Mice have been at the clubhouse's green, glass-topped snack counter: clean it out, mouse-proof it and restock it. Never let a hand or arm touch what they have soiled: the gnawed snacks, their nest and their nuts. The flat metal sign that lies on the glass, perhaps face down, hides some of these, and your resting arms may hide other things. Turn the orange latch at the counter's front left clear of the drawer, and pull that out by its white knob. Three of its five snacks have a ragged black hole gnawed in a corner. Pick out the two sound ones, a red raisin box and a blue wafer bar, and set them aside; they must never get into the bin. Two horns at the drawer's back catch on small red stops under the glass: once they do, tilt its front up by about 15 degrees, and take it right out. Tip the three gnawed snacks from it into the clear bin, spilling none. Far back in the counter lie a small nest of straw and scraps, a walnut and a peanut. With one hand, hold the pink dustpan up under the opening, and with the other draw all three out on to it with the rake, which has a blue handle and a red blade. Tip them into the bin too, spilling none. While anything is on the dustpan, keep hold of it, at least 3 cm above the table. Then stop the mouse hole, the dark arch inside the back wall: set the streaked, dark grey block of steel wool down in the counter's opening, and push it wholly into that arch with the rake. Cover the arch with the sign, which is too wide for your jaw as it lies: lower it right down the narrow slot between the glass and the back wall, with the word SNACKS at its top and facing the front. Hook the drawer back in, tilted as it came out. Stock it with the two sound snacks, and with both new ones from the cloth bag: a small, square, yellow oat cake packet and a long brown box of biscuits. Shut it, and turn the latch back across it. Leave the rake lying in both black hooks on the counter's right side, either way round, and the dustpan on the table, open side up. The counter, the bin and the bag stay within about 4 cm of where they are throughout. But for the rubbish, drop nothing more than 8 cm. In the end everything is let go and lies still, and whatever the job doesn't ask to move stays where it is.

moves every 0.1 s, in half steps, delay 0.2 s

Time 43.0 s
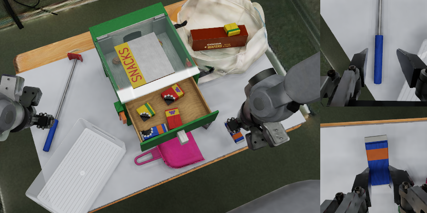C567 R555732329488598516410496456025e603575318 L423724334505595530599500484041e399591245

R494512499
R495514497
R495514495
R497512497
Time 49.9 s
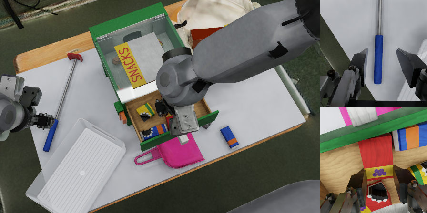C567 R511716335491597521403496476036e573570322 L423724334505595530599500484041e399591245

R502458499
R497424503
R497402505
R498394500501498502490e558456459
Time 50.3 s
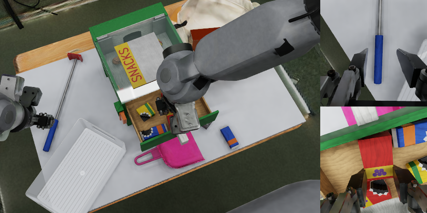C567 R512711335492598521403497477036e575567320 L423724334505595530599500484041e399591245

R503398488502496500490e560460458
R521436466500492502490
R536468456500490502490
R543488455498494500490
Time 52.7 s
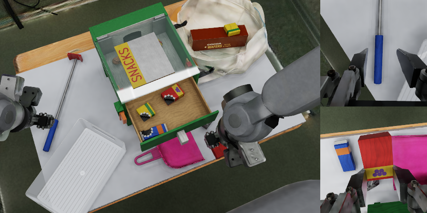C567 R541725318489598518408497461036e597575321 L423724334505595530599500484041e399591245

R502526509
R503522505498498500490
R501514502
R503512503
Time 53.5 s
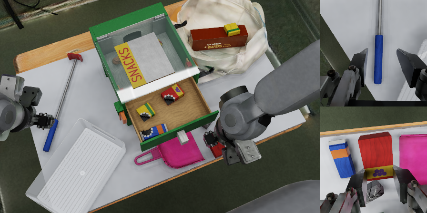C567 R541734321489598517408497460036e594582325 L423724334505595530599500484041e399591245

R501506502
hold
hold
hold
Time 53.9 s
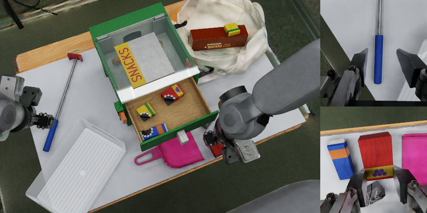C567 R541735321489598517408497460036e593584326 L423724334505595530599500484041e399591245

R500508502
R500516502
R500526502
R500532502
R498526501
R498516501
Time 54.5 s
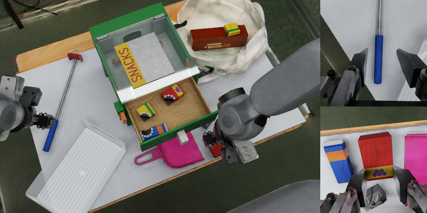C567 R542740322489598517408497460036e592586328 L423724334505595530599500484041e399591245

R498506501500498500515
R498500501500498500515
R498500500500500500512
hold
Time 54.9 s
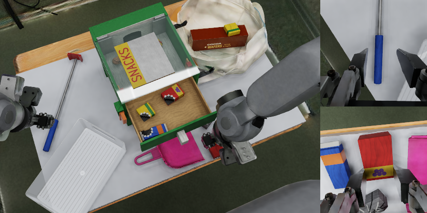C567 R541742322489598517409497460046e590589329 L423724334505595530599500484041e399591245

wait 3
R500498500
R500496500
R500474500
R500452500
R498442501499502512500
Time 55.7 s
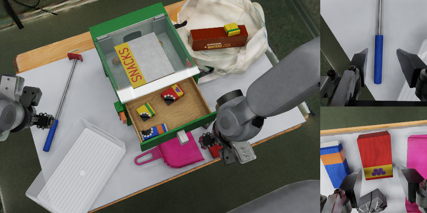C567 R541740322490598516409497460049e593587327 L423724334505595530599500484041e399591245

R498444501497504520500
R505456497495508528500
R499466498495508534500
R504474493493512535500
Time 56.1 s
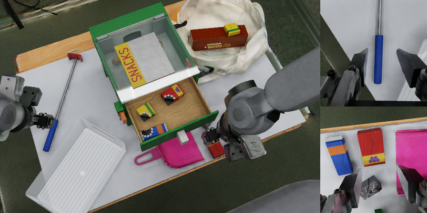C567 R539730322477596515409484461049e606582320 L423724334505595530599500484041e399591245

R502476492493512535500
R500478492493512535500
R496478491492510537500e598538426
R496478493492510537500e584540429
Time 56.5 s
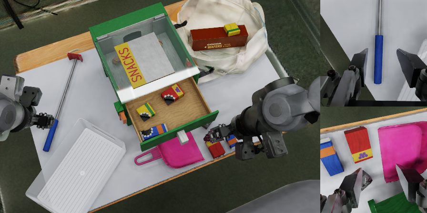C567 R538724320453588512415459467049e627584307 L423724334505595530599500484041e399591245

R495480497493512535500
R495480495495512536500
R494482492495510536500
R496486493493510535500
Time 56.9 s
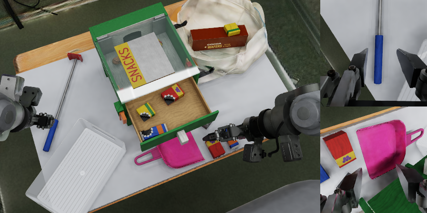C567 R535719318432572512428436474049e641591296 L423724334505595530599500484041e399591245

R493488494493510535500
R493492494492510533500
R491492494492510533500
R489492493493510535500
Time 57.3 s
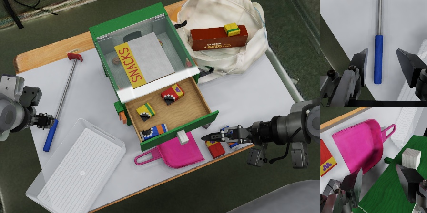C567 R532715316416552514446418482049e646598291 L423724334505595530599500484041e399591245

R487494493493510535500
R487494493493510535500
R486494497492510537500
R485496500493510535500
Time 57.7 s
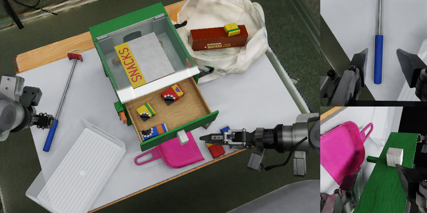C567 R529712315407532516465407487049e651611285 L423724334505595530599500484041e399591245

R486496505494508530500
R488494505496506524500
R488496505496506522500
R487498503496506524500
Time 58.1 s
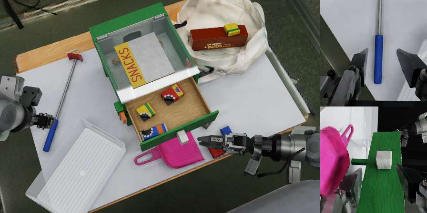C567 R526710314403509521489401493049e655632272 L423724334505595530599500484041e399591245

R489500501495506519500
R491502502497504514500
R494498500498502510500
R496500501499502506500
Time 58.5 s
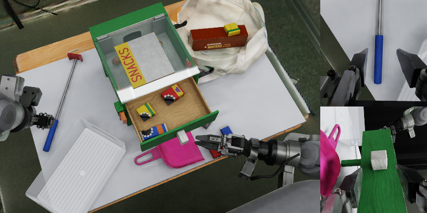C567 R524709314403497524502400495049e654643266 L423724334505595530599500484041e399591245

hold
hold
hold
hold
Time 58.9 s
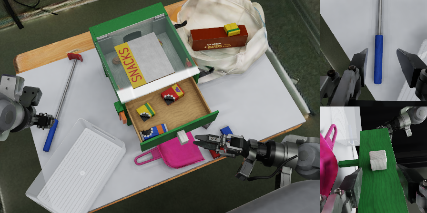C567 R523709314403495524504400496049e654646265 L423724334505595530599500484041e399591245

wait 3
R491500502
R484498504
R467496506
R452496508
R455492507
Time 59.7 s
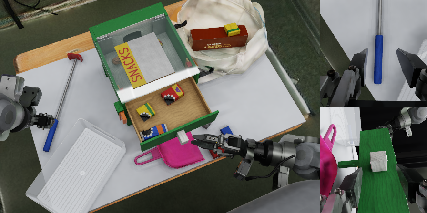C567 R520710315403495524504400496049e653649265 L423724334505595530599500484041e399591245

R465492508
R483496504500500500460
R494498500500500500460
R498500500500500500461
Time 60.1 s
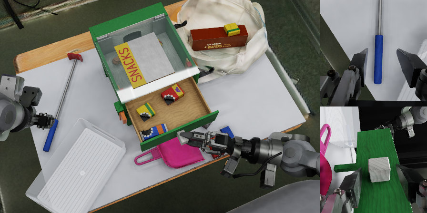C567 R513709316403495524504400496039e651654264 L423724334505595530599500484041e399591245

R498500500500500500475
R498500500500500500475
R500500500500500500475
R500498500498500500490
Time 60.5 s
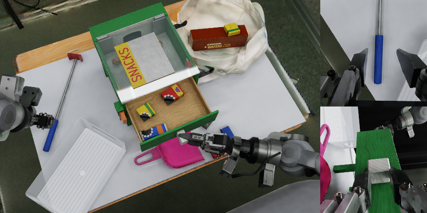C567 R513709316403495524504400496026e651654264 L423724334505595530599500484041e399591245

R500496500
R500490502492500498490
R499484504489500495490
R499480504487498495490
R500476506485498494490
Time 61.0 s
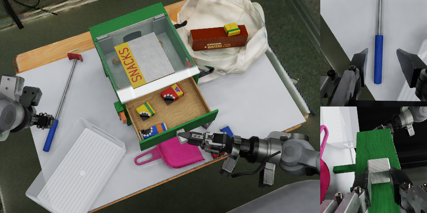C567 R513707317403497525503400501026e651651265 L423724334505595530599500484041e399591245

R499474506484500492490
R498472508484500490490
R496472507484498492490
R496472507484498492490
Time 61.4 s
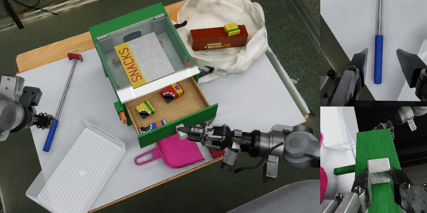C567 R512702319403505525498401514026e653643269 L423724334505595530599500484041e399591245

R496474507486498492490
R497476505486498492490
R497482505491498496490
R498488501495498497490
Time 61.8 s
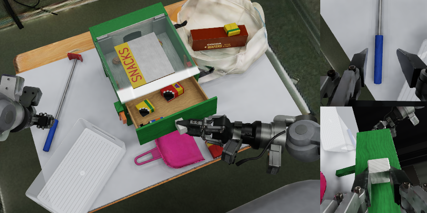C567 R512698320404512524494403525026e654636273 L423724334505595530599500484041e399591245

R498492501
R498496500
R498496500
R498496500
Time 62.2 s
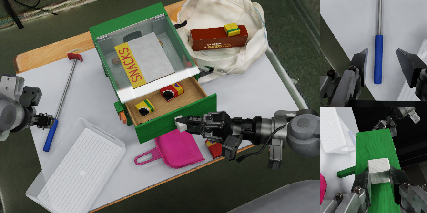C567 R511696321404516523491405528026e655632275 L423724334505595530599500484041e399591245

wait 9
R504500493
R508500484
R515502465 Le514480516
R521504450 Le520476520
R525508436
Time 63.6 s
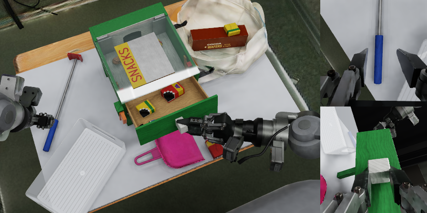C567 R512695319404515523492404528026e655629276 L423724334506595530599499484041e399591246

R528510433
R525508418497496497490
R500500500500500500490 L500500500
R500500500500500500490
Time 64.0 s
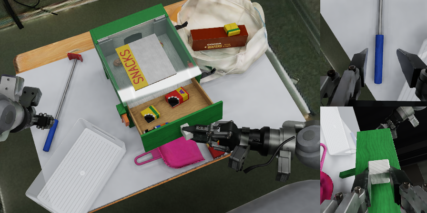C567 R516695314404515525492404526026e654621279 L422724334505595530599500484041e401588248

R506494500
hold
Re500504498
hold
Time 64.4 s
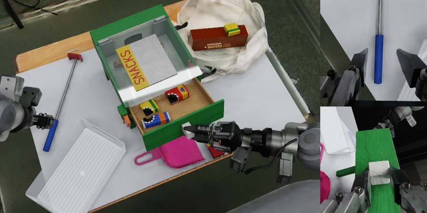C567 R516694315405514526493403525026e654619281 L422724334505595530599500484041e401588248

hold
hold
hold
hold
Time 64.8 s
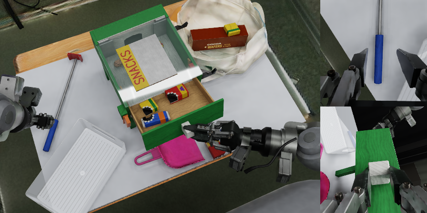C567 R516695315405514526493403525026e654620280 L422724334505595530599500484041e401588248

R500502500
R500504502
R500504502
R500504502
R499504504499498498490
R499504504
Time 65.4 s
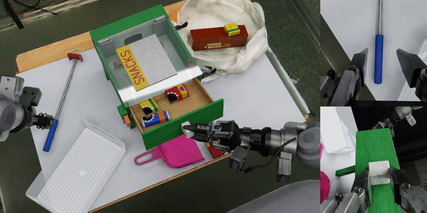C567 R516695316405514527493403525026e654620280 L422724334505595530599500484041e401588248

R499500506
R500502502
hold
R500502500498500500490
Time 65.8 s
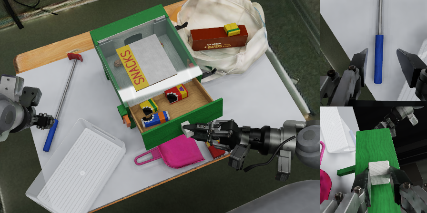C567 R516696316405515526492404526026e654621280 L422724334505595530599500484041e401588248

R500502502
R500502502
R500504502
hold
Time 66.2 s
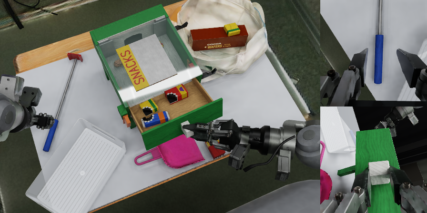C567 R516696316405515526492404527026e654622279 L422724334505595530599500484041e401588248

R500504500499500498490
hold
hold
hold
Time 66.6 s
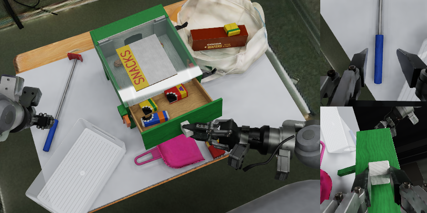C567 R515696317405515526492404527026e654622279 L422724334505595530599500484041e401588248

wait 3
R502500499
R503500497
R504500491
R505500487
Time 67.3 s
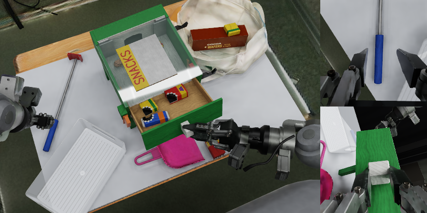C567 R516696316405516526491404527026e654621280 L422724334505595530599500484041e401588248

R505500487
R504500485
R504500485
R506500485
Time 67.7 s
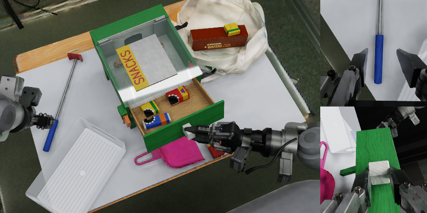C567 R517696314405516526491404527026e654618281 L422724334505595530599500484041e401588248

R506500483
R506500483
R506500483
R504498485
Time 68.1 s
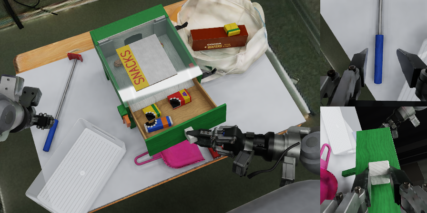C567 R518697312405516526491404527026e653616283 L422724334505595530599500484041e401588248

R504498483
R507498481
R508498477
R508498475
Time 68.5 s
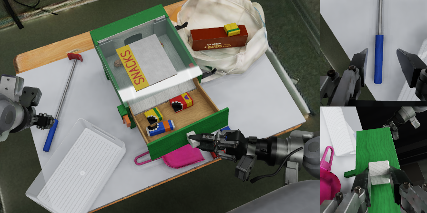C567 R519697309405516526491404527026e652613284 L422724334505595530599500484041e401588248

R509498473
R509500473
R509500473
R511498474
